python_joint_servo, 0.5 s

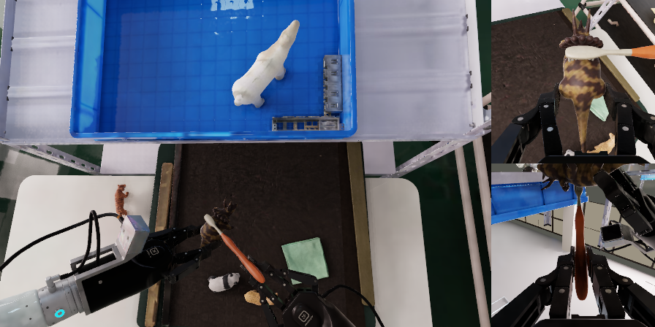R joints 31 -59 -54 67 9 -50 103, 399 54 344, 60 80 9, -79 61 -8, 13. L joints -65 28 63 -72 39 45 -33, 441 146 261, 44 -71 -55, -56 -69 46, 47. Camera 446 8 895, 23 11 -97, 7 -99 -10
right.servo_j([0.536, -1.022, -0.938, 1.178, 0.157, -0.869, 1.804])
right.gripper.move(0.013)
left.servo_j([-1.142, 0.481, 1.104, -1.260, 0.688, 0.790, -0.570])
left.gripper.move(0.047)

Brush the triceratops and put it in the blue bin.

right.servo_j([0.506, -1.032, -0.931, 1.206, 0.153, -0.851, 1.781])
right.gripper.move(0.000)
left.gripper.move(0.002)
